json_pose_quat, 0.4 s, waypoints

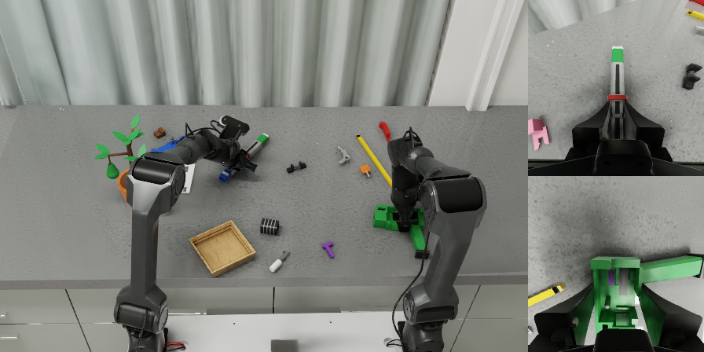R 266 -296 24, -2 -14 -99, -99 15 0, 58. L 480 95 18, 54 -40 -74, -60 -80 0, 20. Camera -653 64 1065, 71 -2 -70, -2 -100 0
{"right": {"position": [0.266, -0.296, 0.024], "rotation": [0.054, 0.651, -0.756, 0.049], "gripper": 0.058}, "left": {"position": [0.480, 0.095, 0.018], "rotation": [0.112, 0.885, -0.293, 0.343], "gripper": 0.020}}

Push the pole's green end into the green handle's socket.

{"right": {"gripper": 0.018}, "left": {"position": [0.415, 0.011, 0.072], "rotation": [0.168, 0.816, -0.470, 0.292], "gripper": 0.000}}
